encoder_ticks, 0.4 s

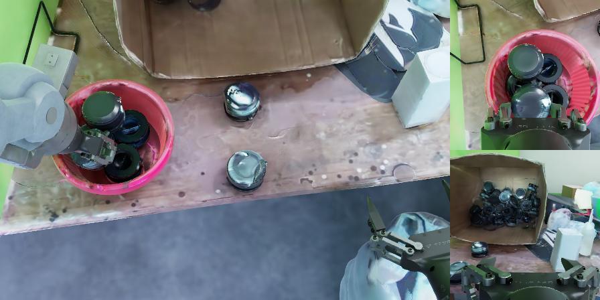R joints -98 81 34 127 9 -14 -5, 421 -219 151, 95 12 -28, 13 -99 0, 103. L joints -54 -60 124 -90 -135 25 -10, 553 214 69, 25 -10 -96, -36 -93 1, 61. Camera 117 51 967, 42 -4 -90, -9 -100 0
938,2965,2441,3494,2148,1890,1993,103,1437,1368,3456,1027,511,2331,1930,61

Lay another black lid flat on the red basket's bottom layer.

938,2965,2441,3494,2148,1890,1993,103,1448,1364,3455,1034,514,2325,1932,46
